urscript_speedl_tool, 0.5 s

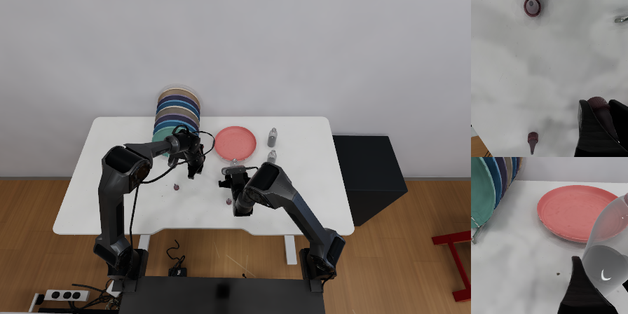R -8 928 505, -13 45 89, 99 0 14, 38. L -155 907 504, 4 100 6, 21 -7 98, 21. Camera 1011, -1 85 53, 100 1 0

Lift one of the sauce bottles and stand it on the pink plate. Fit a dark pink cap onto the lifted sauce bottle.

speedl(in_tool([-0.003, -0.073, -0.039, 0.25, -0.01, -0.12]), a=5) # right
rq_move(255) # right
speedl(in_tool([-0.081, -0.018, -0.116, -0.15, -0.13, 0.10]), a=5) # left
rq_move(255) # left
